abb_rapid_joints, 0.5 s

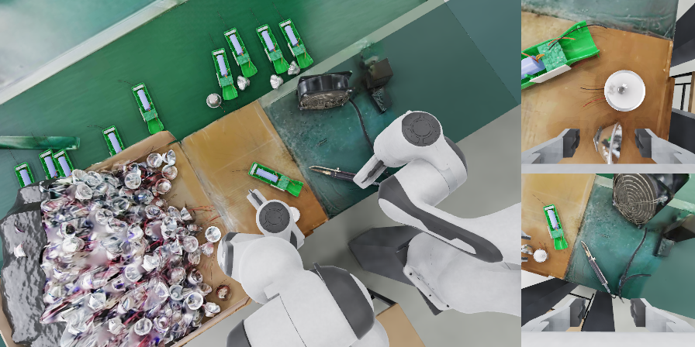R joints 6 -30 0 -168 0 138 35, 316 -163 215, 0 -1 -100, 29 -96 0, 50. L joints 9 14 -9 -165 34 178 91, 320 138 35, 0 -3 -100, -99 -16 1, 62. Camera 295 186 1248, 13 -7 -99, -51 -86 -1
T_ROB_R: MoveAbsJ [6.3,-30.5,0.3,-168.2,0.1,137.5,34.9], vmax, fine, tool0;
T_ROB_R: g_MoveTo 49.7;
T_ROB_L: MoveAbsJ [8.7,14.3,-9.2,-164.6,34.4,178.4,91.1], vmax, fine, tool0;
T_ROB_L: g_MoveTo 61.8;

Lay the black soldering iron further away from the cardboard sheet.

T_ROB_R: MoveAbsJ [12.3,-10.7,0.4,-169.8,0.2,159.0,24.0], vmax, fine, tool0;
T_ROB_R: g_MoveTo 50.4;
T_ROB_L: MoveAbsJ [23.1,-12.6,-36.3,-169.5,-20.7,157.7,133.5], vmax, fine, tool0;
T_ROB_L: g_MoveTo 78.0;
